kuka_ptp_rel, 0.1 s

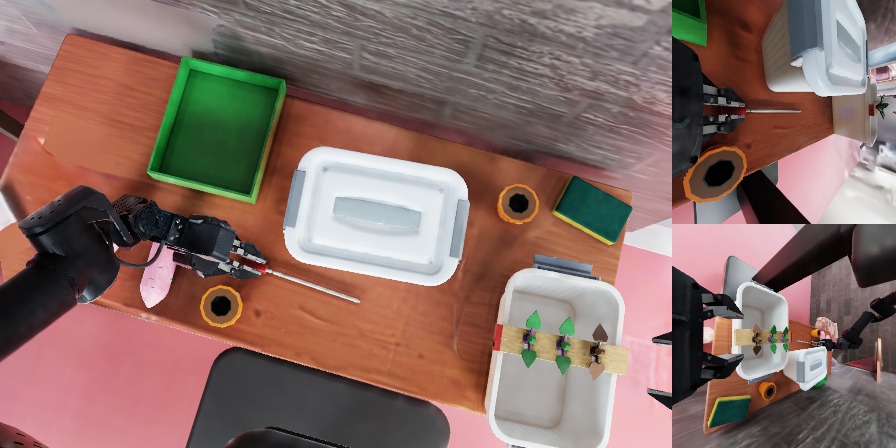R joints 19 -63 0 -84 -22 -25 82, 282 -379 188, -7 76 -64, 100 9 -1, 57. L joints 4 45 -32 -87 -4 -8 -57, 278 186 19, -4 -70 -71, -100 5 0, 14. Camera 203 27 1049, 17 5 -99, 27 -96 0

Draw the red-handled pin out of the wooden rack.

R: PTP_REL {A1 0.04, A2 -0.08, A3 -0.03, A4 -0.01, A5 -0.18, A6 -0.07, A7 0.01}
R: GRIP(58.4)
L: PTP_REL {A1 0.03, A2 0.06, A3 -0.06, A4 -0.11, A5 0.01, A6 0.03, A7 0.07}
L: GRIP(0.0)
